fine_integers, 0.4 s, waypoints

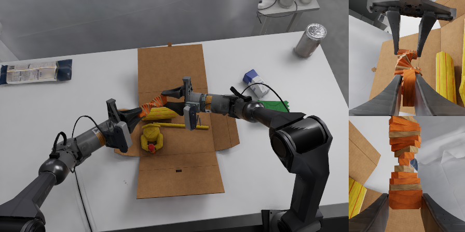R 412 -1 141, 37 90 -24, 54 1 84, 33. L 351 89 178, 55 -77 -32, -57 -6 -82, 10. Camera -2 3 875, 43 -3 -90, -12 -99 -3
41198,-85,14120,-10600,-21722,-18866,3314,35055,8942,17770,-13556,21091,-17888,1042

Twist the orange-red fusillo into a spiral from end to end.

41323,-257,14123,-10602,-21779,-18925,0,35076,9086,17345,-27059,14685,-19692,0
